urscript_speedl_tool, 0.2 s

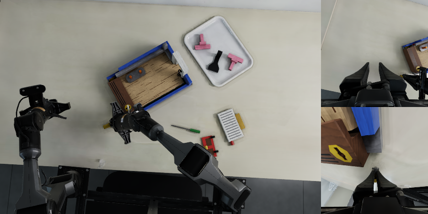R -185 1289 117, -52 85 3, 33 23 -92, 7. L -384 1141 173, -3 91 40, 99 -4 16, 28. Camera 1315, 0 99 14, 100 0 0

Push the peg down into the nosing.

speedl(in_tool([-0.046, -0.062, -0.205, 0.15, -0.23, 0.17]), a=5) # right
rq_move(255) # right
speedl(in_tool([0.052, 0.233, -0.119, -0.76, 0.10, 0.02]), a=5) # left
rq_move(180) # left
